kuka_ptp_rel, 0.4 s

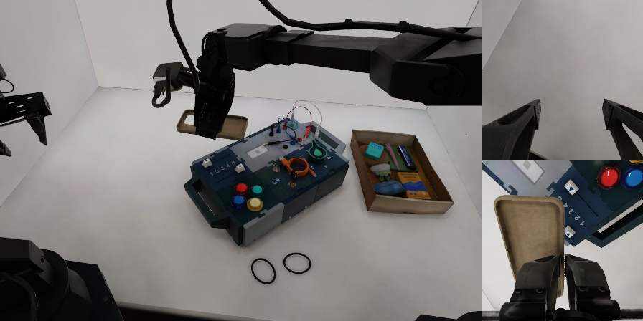R joints 48 28 -13 -1 60 -40, 354 119 188, 16 20 -97, -99 5 -15, 4. L joints 36 -4 35 -1 48 -1, 271 479 180, 14 9 -99, 57 -82 1, 59. Camera -95 -9 586, 68 10 -72, 14 -99 0

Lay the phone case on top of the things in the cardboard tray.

R: PTP_REL {A1 -9.61, A2 -9.01, A3 7.33, A4 -2.37, A5 1.67, A6 9.56}
R: GRIP(0.0)
L: GRIP(58.9)
